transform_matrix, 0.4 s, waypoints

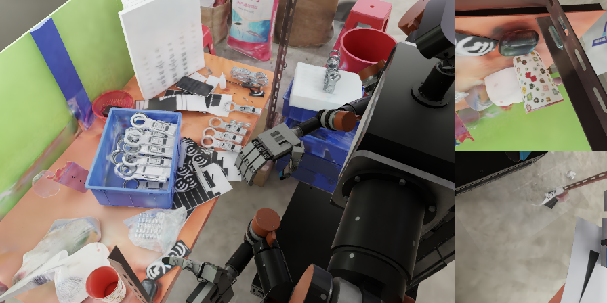R 299 -33 10, 2 12 -99, -90 -44 -7, 90, tips -100 -49 145, -132 -158 144, -103 -173 142, -75 -189 139. L 386 485 148, 94 2 -33, -13 95 -30, 144, tips -105 35 147, -157 204 127, -127 222 126, -95 234 127. Camera 128 617 1039, 28 -53 -80, -88 -47 0
right matrix: 0.442 -0.897 0.019 0.299 -0.891 -0.437 0.119 -0.033 -0.099 -0.070 -0.993 0.010; gripper: 0.090; thumb: -0.100 -0.049 0.145; index: -0.132 -0.158 0.144; middle: -0.103 -0.173 0.142; ring: -0.075 -0.189 0.139
left matrix: -0.309 -0.128 0.942 0.386 -0.324 0.946 0.023 0.485 -0.894 -0.299 -0.334 0.148; gripper: 0.144; thumb: -0.105 0.035 0.147; index: -0.157 0.204 0.127; middle: -0.127 0.222 0.126; ring: -0.095 0.234 0.127

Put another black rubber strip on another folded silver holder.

right matrix: 0.441 -0.897 0.020 0.300 -0.892 -0.436 0.119 -0.033 -0.098 -0.070 -0.993 0.012; gripper: 0.091; thumb: -0.100 -0.050 0.144; middle: -0.102 -0.173 0.142; ring: -0.074 -0.189 0.139
left index: -0.157 0.205 0.127
